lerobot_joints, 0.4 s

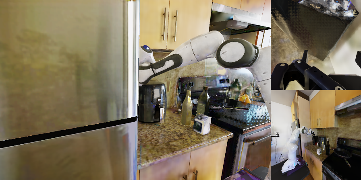R joints 19 27 11 -86 -21 159 40, 755 405 332, 65 29 -70, -11 95 29, 88. Camera -168 653 507, 90 -37 -22, -38 -93 1
{"j1.pos": 19.1, "j2.pos": 26.8, "j3.pos": 10.9, "j4.pos": -85.9, "j5.pos": -21.0, "j6.pos": 159.4, "j7.pos": 40.3, "grip.pos": 100}

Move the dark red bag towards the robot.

{"j1.pos": 19.5, "j2.pos": 35.4, "j3.pos": 11.3, "j4.pos": -74.6, "j5.pos": -20.6, "j6.pos": 156.5, "j7.pos": 38.1, "grip.pos": 71}
